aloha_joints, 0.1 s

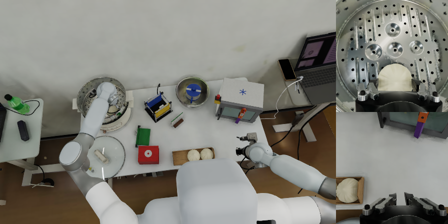R joints -27 -2 -37 127 116 -28 42, 337 -353 142, 34 -1 -94, -3 -100 0, 17. L joints -18 -53 56 -54 -151 27 -70, 676 357 171, 20 17 -97, 65 -76 0, 67. Camera 14 57 1409, 43 -3 -90, -11 -99 -2
[-0.313, -0.922, 0.982, -0.945, -2.633, 0.476, -1.227, 0.75, -0.464, -0.034, -0.643, 2.210, 2.018, -0.489, 0.730, 0.19]

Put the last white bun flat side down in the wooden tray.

[-0.314, -0.920, 0.982, -0.949, -2.633, 0.474, -1.227, 0.62, -0.464, -0.034, -0.643, 2.210, 2.018, -0.489, 0.730, 0.19]
